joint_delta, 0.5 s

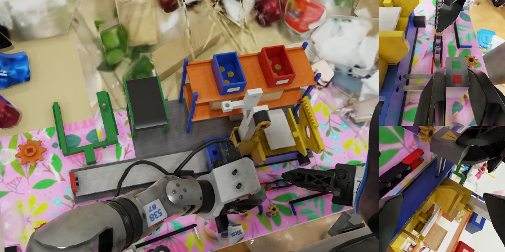R joints -37 -69 100 -12 -62 24 -30, 183 -98 69, 50 75 -44, -9 55 83, 80. L joints -55 50 -93 1 -40 -12 -17, 178 -29 53, -5 -87 -49, -100 6 -1, 19. Camera 20 194 715, 40 -21 -89, -28 -95 10

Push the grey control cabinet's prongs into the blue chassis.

R500500500500500500500501 L497491505518496498490488
